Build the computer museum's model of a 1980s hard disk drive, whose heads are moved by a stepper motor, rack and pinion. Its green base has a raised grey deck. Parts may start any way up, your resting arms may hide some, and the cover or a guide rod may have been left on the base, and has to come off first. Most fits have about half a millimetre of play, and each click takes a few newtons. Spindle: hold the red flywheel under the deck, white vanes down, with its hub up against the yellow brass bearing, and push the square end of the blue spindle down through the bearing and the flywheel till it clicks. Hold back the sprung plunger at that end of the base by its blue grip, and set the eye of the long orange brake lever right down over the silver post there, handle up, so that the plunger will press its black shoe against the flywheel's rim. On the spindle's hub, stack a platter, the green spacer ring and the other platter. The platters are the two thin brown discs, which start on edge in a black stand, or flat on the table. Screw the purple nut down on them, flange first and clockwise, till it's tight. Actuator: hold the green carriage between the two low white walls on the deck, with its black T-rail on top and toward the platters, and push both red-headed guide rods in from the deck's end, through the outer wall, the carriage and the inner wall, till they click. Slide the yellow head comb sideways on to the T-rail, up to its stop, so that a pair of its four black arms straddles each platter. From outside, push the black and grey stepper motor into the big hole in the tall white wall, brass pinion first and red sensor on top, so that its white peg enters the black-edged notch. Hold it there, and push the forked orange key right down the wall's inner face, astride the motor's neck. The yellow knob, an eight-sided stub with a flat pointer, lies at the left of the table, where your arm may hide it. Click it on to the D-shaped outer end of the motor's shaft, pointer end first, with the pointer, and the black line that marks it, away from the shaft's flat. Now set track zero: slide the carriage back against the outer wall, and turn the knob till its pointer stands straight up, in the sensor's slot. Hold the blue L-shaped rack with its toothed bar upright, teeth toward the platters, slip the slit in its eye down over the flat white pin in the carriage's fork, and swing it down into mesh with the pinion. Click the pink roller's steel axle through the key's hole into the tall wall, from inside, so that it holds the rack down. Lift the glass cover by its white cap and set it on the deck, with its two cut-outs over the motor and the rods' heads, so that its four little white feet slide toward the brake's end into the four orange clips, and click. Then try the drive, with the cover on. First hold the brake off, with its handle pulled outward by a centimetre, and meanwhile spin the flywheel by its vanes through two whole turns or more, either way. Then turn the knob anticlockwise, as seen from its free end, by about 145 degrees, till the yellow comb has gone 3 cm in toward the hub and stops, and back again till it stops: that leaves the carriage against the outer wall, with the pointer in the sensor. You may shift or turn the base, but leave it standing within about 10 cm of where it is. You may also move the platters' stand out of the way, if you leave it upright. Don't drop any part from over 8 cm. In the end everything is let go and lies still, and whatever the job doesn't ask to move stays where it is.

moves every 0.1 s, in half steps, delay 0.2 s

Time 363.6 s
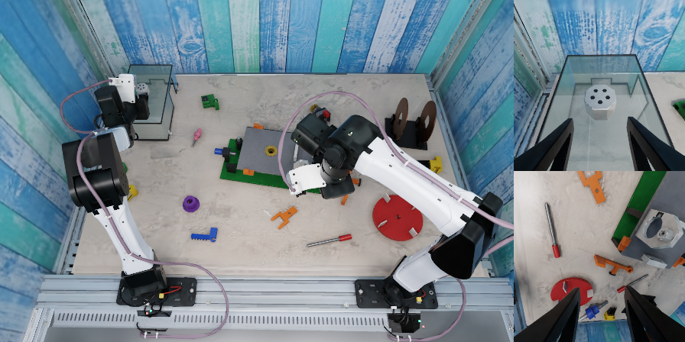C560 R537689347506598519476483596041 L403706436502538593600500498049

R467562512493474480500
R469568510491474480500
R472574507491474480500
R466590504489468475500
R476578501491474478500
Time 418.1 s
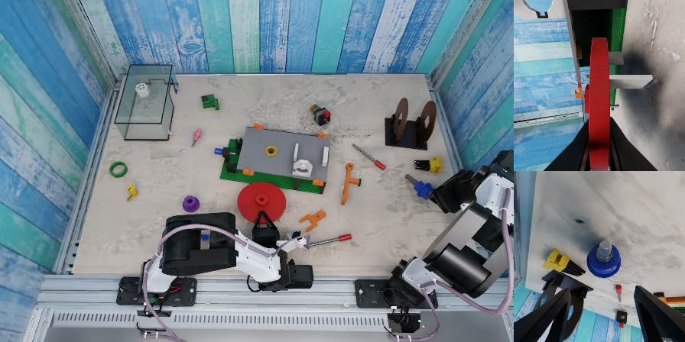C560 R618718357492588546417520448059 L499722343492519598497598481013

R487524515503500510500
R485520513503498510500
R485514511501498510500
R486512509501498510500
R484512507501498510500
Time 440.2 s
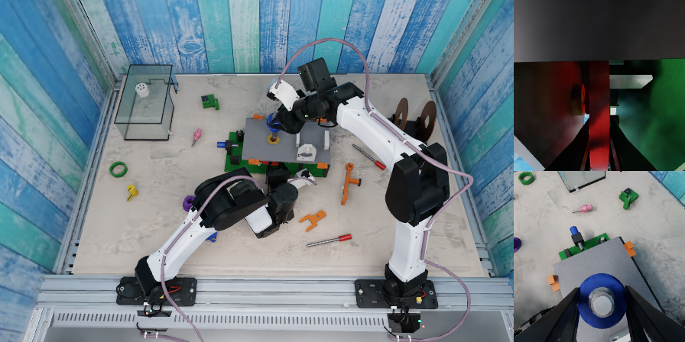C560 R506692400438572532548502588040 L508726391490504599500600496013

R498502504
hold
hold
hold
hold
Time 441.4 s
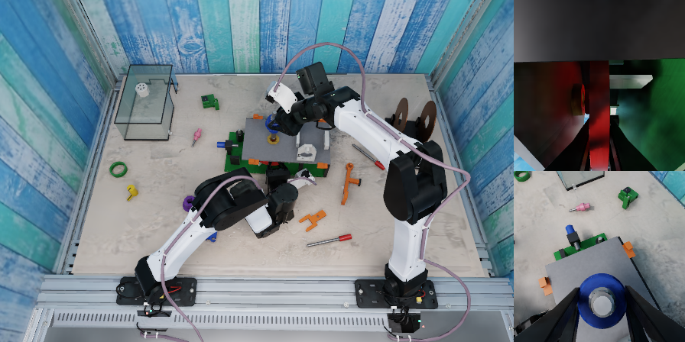C560 R505696401438571533547501588040 L508726391490504599500600496013

R500516498500500500490
R500510498
hold
hold
R500496500
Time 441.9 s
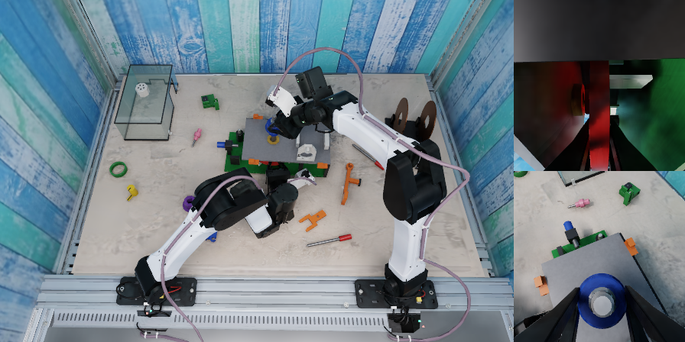C560 R505699401438572532547501588040 L508726391490504599500600496013

R500496500
R500496500
R500496500
R500496500
hold
hold
hold
R500496500
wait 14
R498500502 L500504500
R498504504 L502506500
R498510502 L502502500
R500516502 L502500500
R502530494496498498490 L502498502
R505542486492496494490 L502498504502500500490
R505542486492488496490 L500498502
R503538488494480496490 L500498500
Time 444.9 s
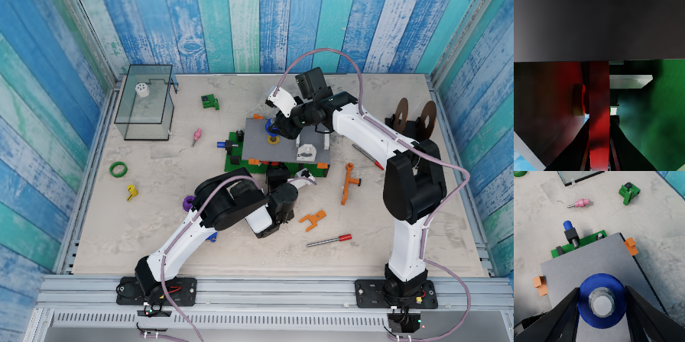C560 R505700401438571533547501588040 L508725391490503599500600497013

R504538500494490496490 L498502498
R503536510492502498490
R503530510492520502490 L500502496
R506526508492536502490 L500502496
R504532498492526500490 L502502498
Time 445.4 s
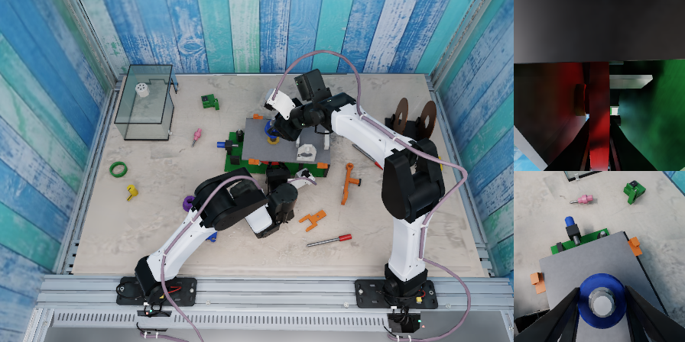C560 R505702401438572531544499590040 L508725391490503599500600497013

R505526490494512498490
R505518484496500498490
R505520484496492498490 L502502502
R505522484496484498490 L502502504
R507522488494488498490 L502502504
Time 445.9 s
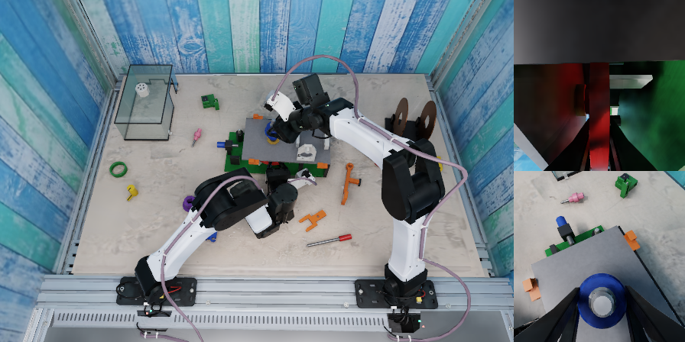C560 R505705401440572535551501586040 L508725391490503599500600497013

R507522490494492498490 L500502504
R503522490492496500490
R503522490492496500490 L502502500
R503522490492496500490
R503522490492496500490
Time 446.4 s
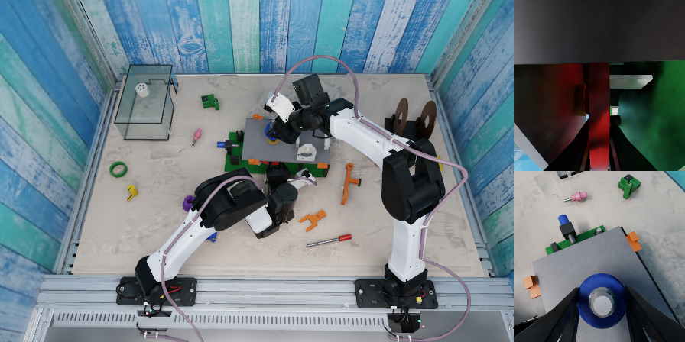C560 R505705401440572534548499588040 L508725391490503599500600497013

R500516492494496500490
R498510494496496502490
R496506496498496504490
R496506498
R496506496
R496506496
R496508498
R496508496
R496508498
R496508498
R496506498
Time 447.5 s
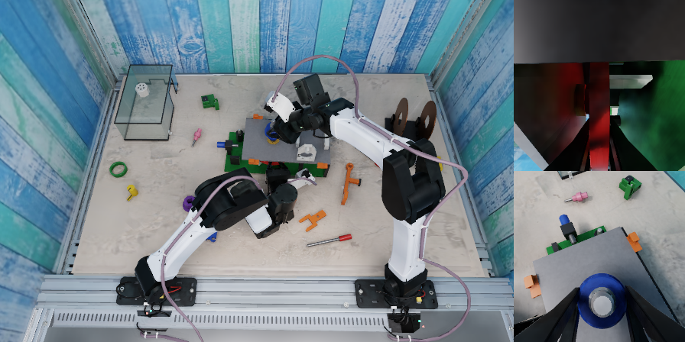C560 R505704401439572534548499588040 L508725391490503599500600497013

R496506496
R496506498
R498506498
R500506500
R500506500
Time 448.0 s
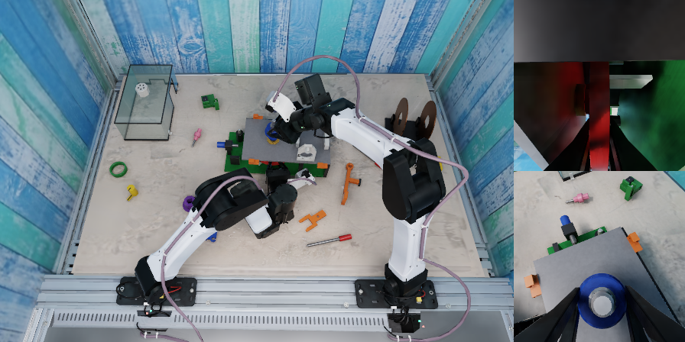C560 R505705401438571533547500588040 L508725391490502599501600498013

R500506500
R500506500
R500506500
R500506500
R500506500
R500504500
R500506500
R500506500
R500504500
R500504500
R500504500
R500504500
R500504500 L500492500502500496490
R500506498 L502484500504500494490
R500506498498500498514 L502482500506500492490
R500506498498500498511 L502482500506500492490
R500506498498500498510 L502482500506500492490
R502494498 L500482500506500492490
R506480498496516496500 L500482500507500490490
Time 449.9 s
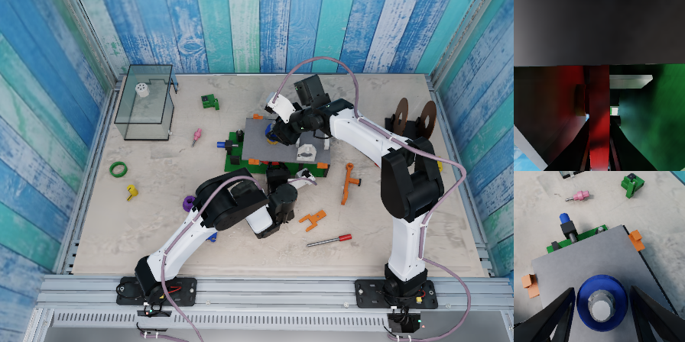C560 R505707401438572532547501588051 L508725391490502599500600498013

R508478498491532490500 L500482500507500490490
R510472499487542485500 L500482500507500490490
R512464499485548481500 L500482500504500492490
R516460497483552481500 L502482500504500492490
R520462497481556479500 L502482500504500492490
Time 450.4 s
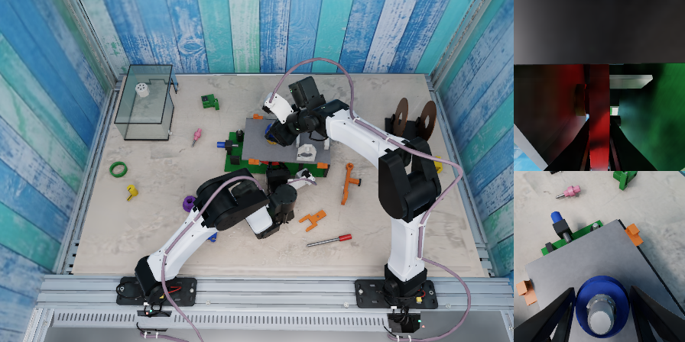C560 R505707401445575536556502582051 L508725391490502599501600498013

R522466503485554479500 L500484500504500494490
R514468505487550481500 L500484502504500494490
R516476503491538486476 L500484500504500492490
R524486503495528488476 L502484500504500492490
R532492504497520490487 L502484500504500492490
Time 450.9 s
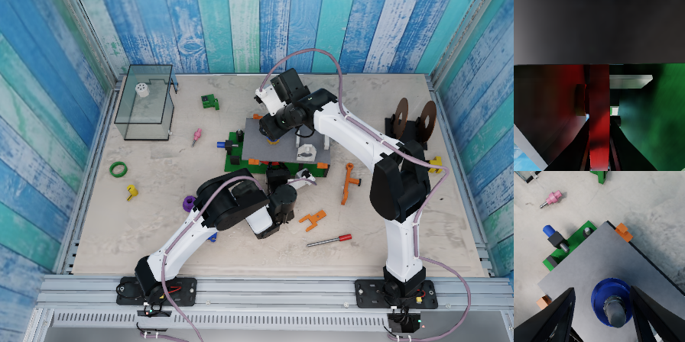C560 R502701401460582541575504566045 L508725391490502599501600499013

R522492495494512492500 L500484500504500494490
R520492495496508492500 L500484502504500494490
R520492495496508492500 L500484500504500494490
R516494495498506494500 L500484500504500492490
R514496499498504494500 L502484500504500492490
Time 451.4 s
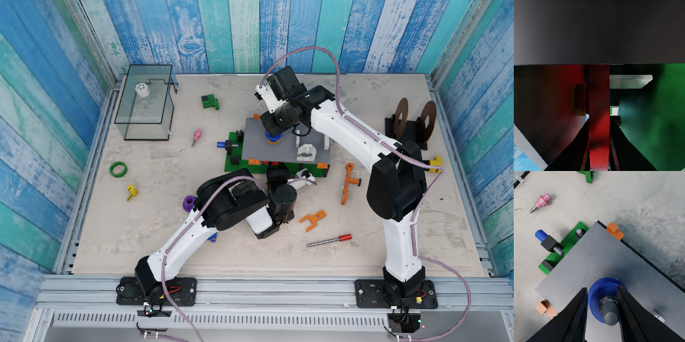C560 R503700402466584542580503560027 L508725391490502599501600499013

R508498502 L500484500504500492490
R504504502502502498500 L500486500504500492490
R504518502500500498500 L502474502507500488490
R504530498498500498500 L502464502509500482490
R506540494494500496500 L504458502511500479490
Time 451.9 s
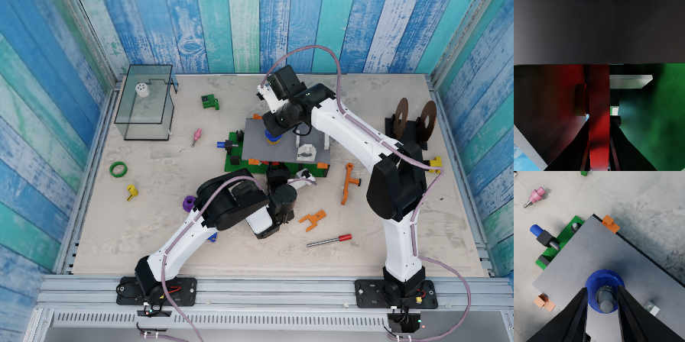C560 R505700401469585542582501558027 L508725391490502599501600499013

R508550492492500494500 L504452502513500477490
R508550492492500494500 L506448502513500475490
R509554490492498494500 L506446502513500473490
R511564487490498491500 L506448504515500477490
R515572481486498491500 L504452506517500481490
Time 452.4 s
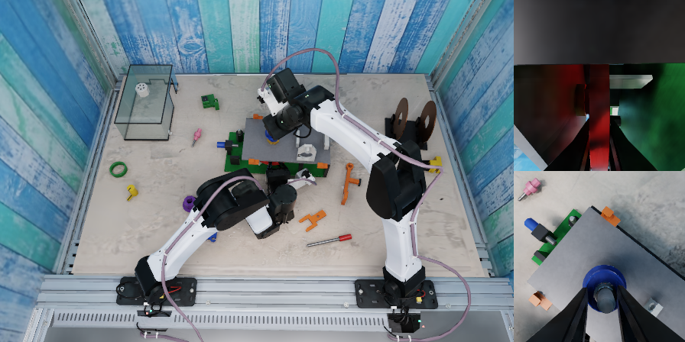C560 R506703400471587540582501558027 L508725391490502599501600499013

R517572479485498489500 L504458504513500483490
R519574475483498487500 L504462502509500484490
R519572475483498487500 L504458500509500478490
R517570475483498489500 L504452500507500474490
R519568477483498489500 L506448500511500473490
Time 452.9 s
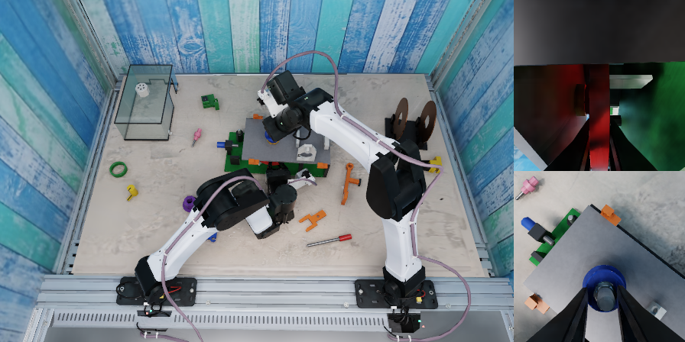C560 R506705400471587540582501557027 L508725391490502599499600498013

R519568477483498487500 L506442502515500473490
R519568477483498487500 L506446504517500479490
R517568477483498489500 L504452506517500483490
R519568477483498489500 L504456504513500483490
R519568477483498487500 L502462502509500482490
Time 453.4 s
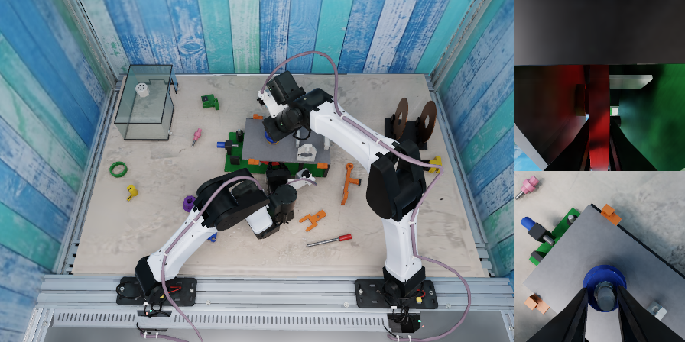C560 R506705400471587540582501558027 L508725391490502599500600498013

R517568477483498489500 L504462502509500482490
R519568477483498489500 L504458500509500478490
R519568477483498487500 L504452500507500476490
R519568477483498487500 L504452500507500476490
R519568477483498489500 L504454502509500478490
R519568477483498489500 L504454504513500481490
R519568477483498487500 L504454504513500481490
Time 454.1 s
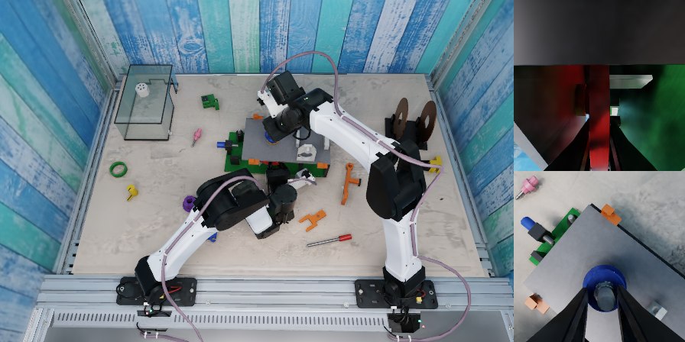C560 R506705400471587540582501558027 L508725391490502599501600499013

R517568477483498487500 L504452502513500481490
R519568477483498489500 L506452502513500479490
R519568477483498489500 L504452502513500479490
R519568477483498487500 L504452502513500479490
R519568477483498487500 L504454502513500479490
R519568477483498489500 L504454502513500479490
R519568477483498489500 L504454502513500481490
R519568477483498487500 L500484502502500492490
R519568477483498487500 L498516500492500506490
R519568477483498489500 L498518500492500506490
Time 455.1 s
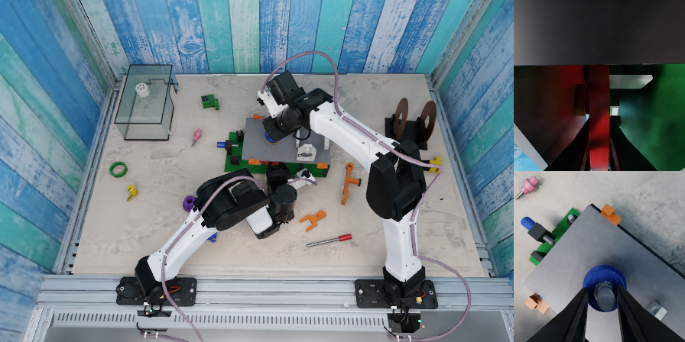C560 R506705400471587540582501558027 L508725391490502599501600498013

R509542490492498496500 L498516498494500506515
R500518504502498500500 L498512498496502504516
R493498514508498506500 L498512498496502504513
R495488510506498504500 L498508500
R496474508506498504500 L500508498
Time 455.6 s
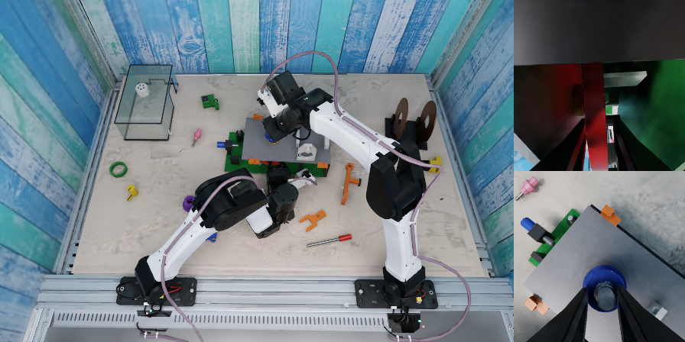C560 R506705400471587540582501557027 L508725391489503599498600497024

R496474508506498504500 L496508496498500496500
R496474508506498504500 L494510494498498494500
R495480510506498504500 L491508478498498494500
R495484510506498504500 L488506465498496492500
R493484510506498504500 L486506457498496492500
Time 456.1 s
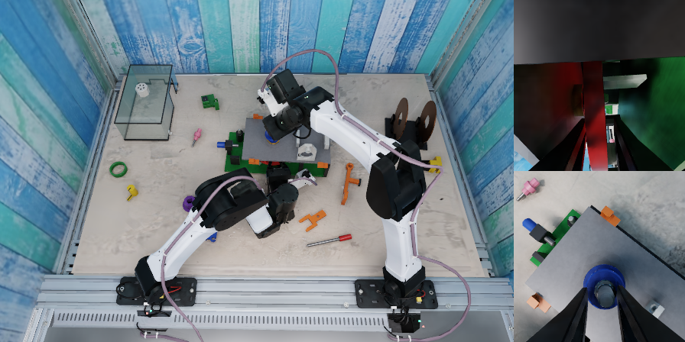C560 R506703400471587540582501557027 L508725391489503599497600496025

R493484512506498504500 L484506457500496492500
R493484510506498504500 L486510459498496492500
R495488510506498504500 L488514463498498494500
R496494506 L488516463
R496494506 L488518463
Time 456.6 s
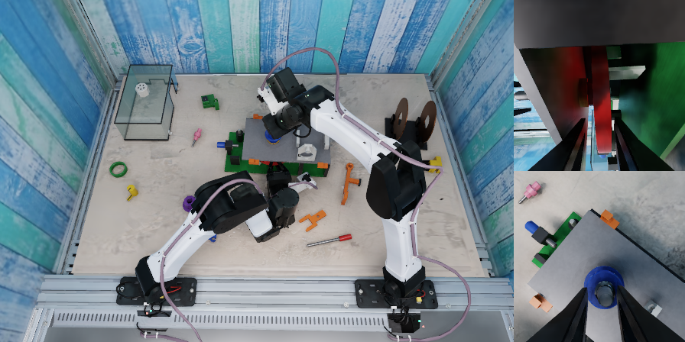C560 R506702401470586541582501557027 L508724387489503599498600497025

R496496504 L490520463496500498500
R498496504 L490522461
L490524465
L488524469
L487524473
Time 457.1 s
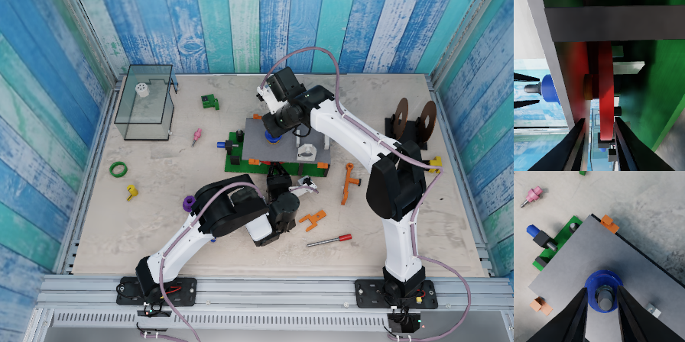C560 R505701401469585542582501558027 L508723384489502599500600497026

R500502496 L487526475
R502502496 L487526477
R502502496 L487526477
R502502496 L489526481496500504500
L489526489496500508500
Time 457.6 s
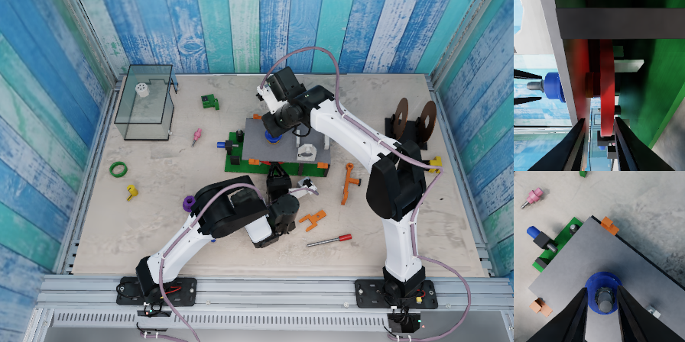C560 R505701402469585543581500558027 L508723382490502599502600498026

L484548497489500519500
L480592501482500539500
L482600501480500545500
R500496498 L488596499480500545500
L492586500482500541500
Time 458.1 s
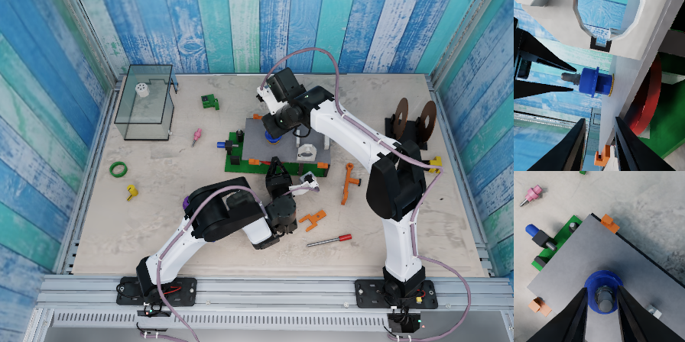C560 R505702401469585542581500558027 L509714380490497599520598505026

R500496500 L494570500484500537500
R500494500 L496548502486500529500
R500494500 L498530502491500522500
R500494500 L498518502493500514500
R500494500 L498510502495500510500
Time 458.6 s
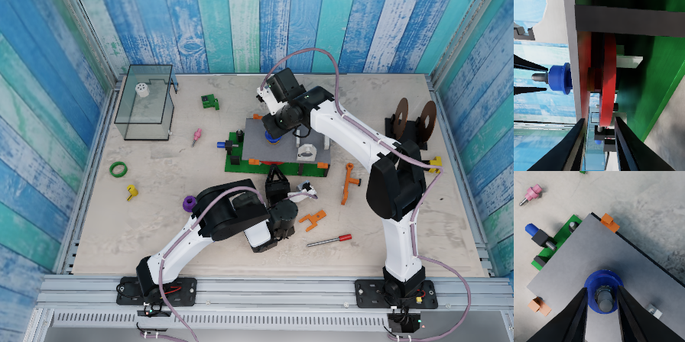C560 R505702401470585542581500558027 L508723379490502600506600499026

R500494500 L500506502
R500496500
R500496500
R500496500
R498496500 L502496500
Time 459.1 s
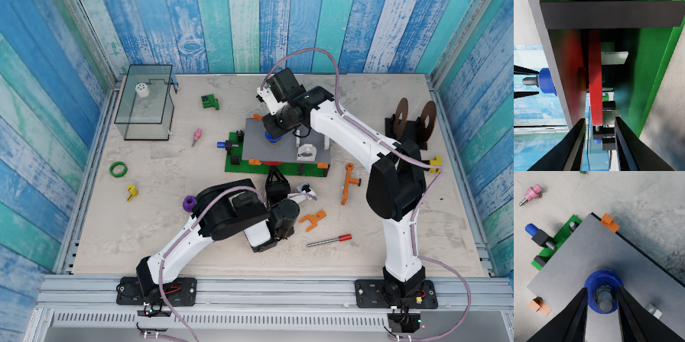C560 R505702401470585542581500558027 L507726380490504599500600496026

L502496500
L500496500
hold
R509468488 L513478489502504500500
R517438475 L521460477502508502500
R517442475 L539448472504516502496
R511454483 L549436472506522498500
R506480492 L555430475508524492500
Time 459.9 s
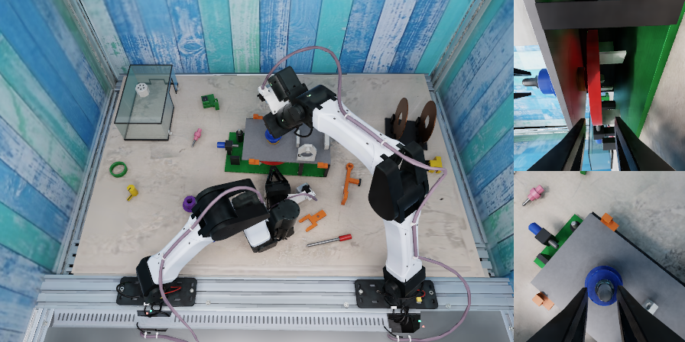C560 R506698400469585543581500558027 L507725379490504599497600495026

R504504494494500498500 L551434479509524490500
R502508496494500498500 L547438480509520488500
R500506498 L539444484509518486500
R500506500 L535452490507514484500
R500508500 L532456496507512484500
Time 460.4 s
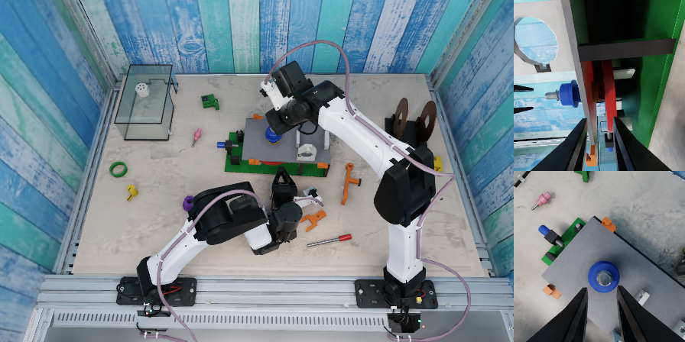C560 R507693398468584543581501558027 L513721376499503600493600496023

R500512500 L530460500507510482500
R498512500 L532464504509510482500
R498512502 L534468506509510482500
R498510504 L534472506509510482500
R500512504 L528480503507508486500
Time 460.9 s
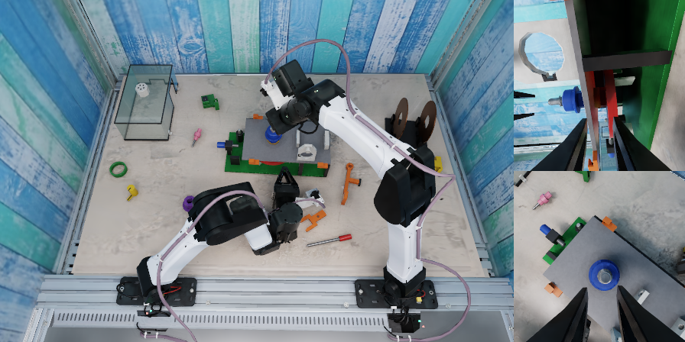C560 R507692398468585543581501558027 L515721376503503600494600497023

R498512502 L522486501505506488500
R498512502 L518484499505506488500
R498508502 L518482501505506488500
R500504502 L518482501505506488500
L518482501505504488500
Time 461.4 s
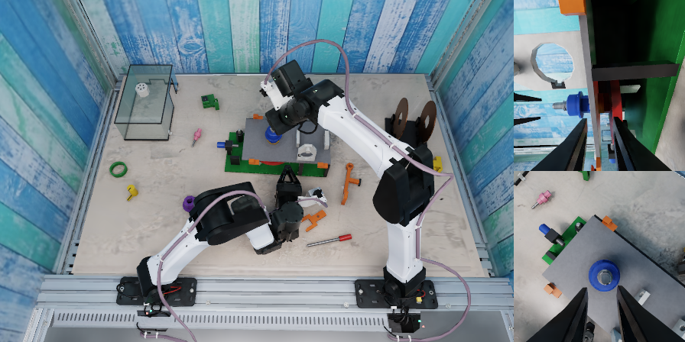C560 R507693398468585542581501558027 L517720377505502600495600498023

L514484499505504490500
L510490499502502492500
L504498496
hold
hold
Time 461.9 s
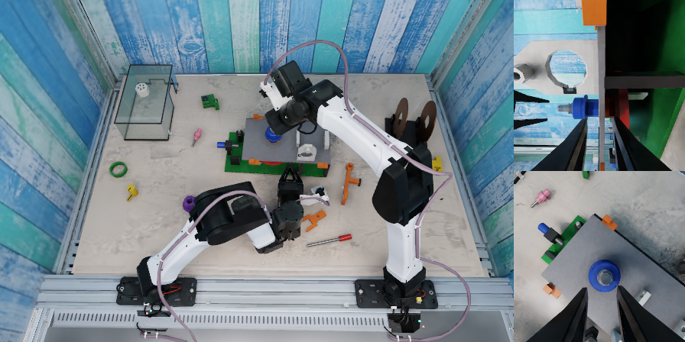C560 R507694398469585542581501558027 L519717377506500600500600500023

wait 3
L505502512500504500500
L511504523
L515506523500506502500
L507506526
L499506526
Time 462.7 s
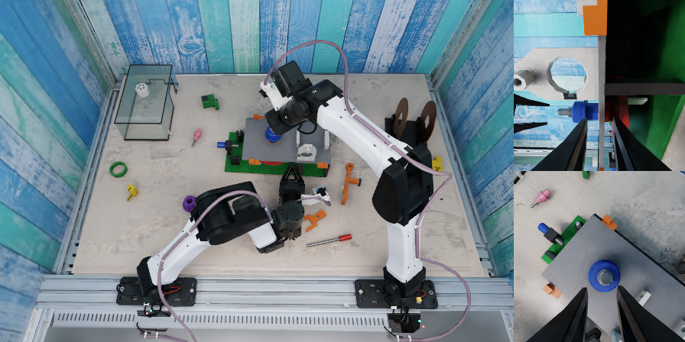C560 R507694398469585542581501558027 L521717378508499600501600501023

L497506526
L499506526
L499508522
L497508520498498506500
L493510520498496506500
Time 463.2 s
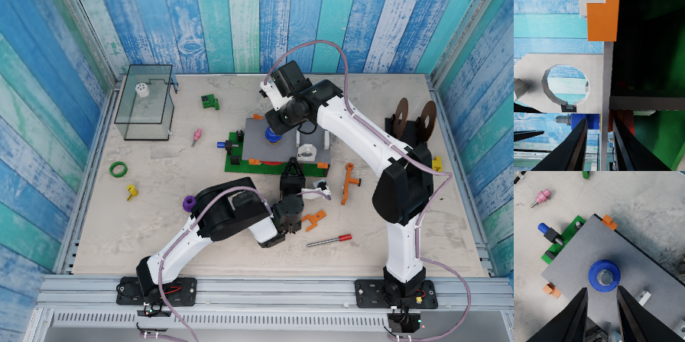C560 R507694398469585542581501558027 L521717382509498600503600502023

L493512516496496506500
L493512512496496506500
L496512508496498506500
L496512506496498508500
L496512506496498508500
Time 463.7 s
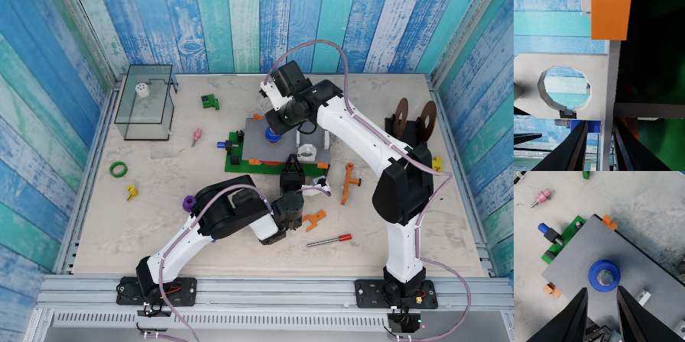C560 R507694398469585542581501558027 L521716384508497600504600502023

L496512506496498508500
L496510506498498506500
L496506504
L498502504
hold
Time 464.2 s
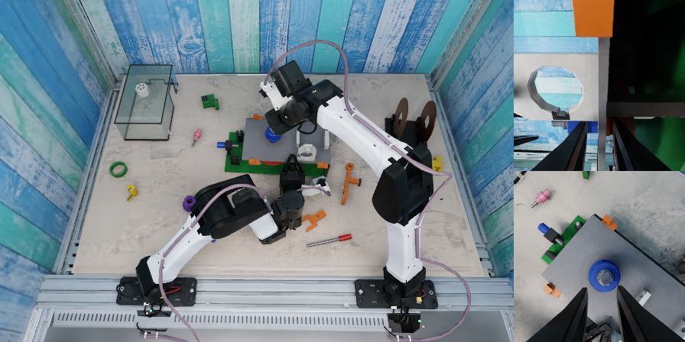C560 R507694398469585542581501558027 L521717384508499600501600501023

hold
hold
hold
hold
hold
hold
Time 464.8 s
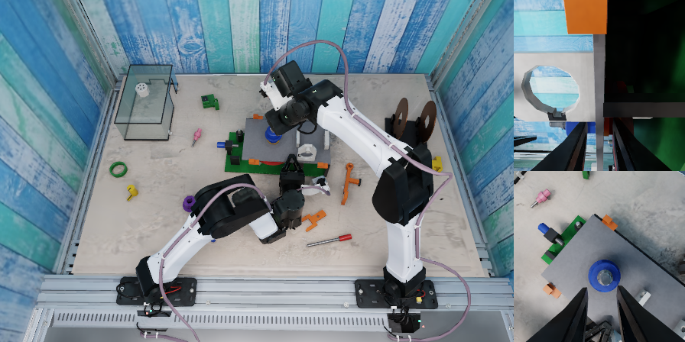C560 R507694398469585542581501558027 L521718385508499600501600501023

L498500500500500500488
L496500502500498500488
L496500502500498500489
L498500502500500502495
hold
hold
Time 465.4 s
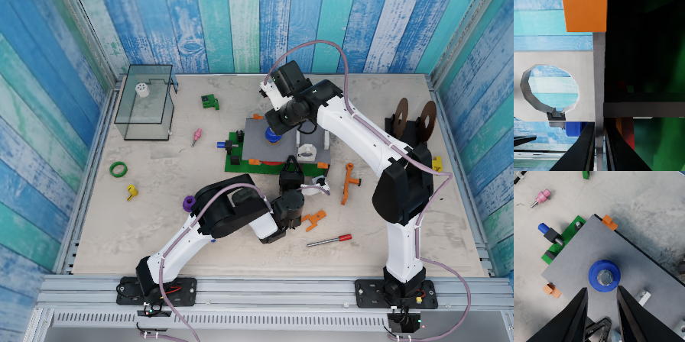C560 R507694398469585542581501558027 L521718385507499600501600501007

hold
hold
L498500500500500500494
L498500500500500500494
L498500500500500500494
hold
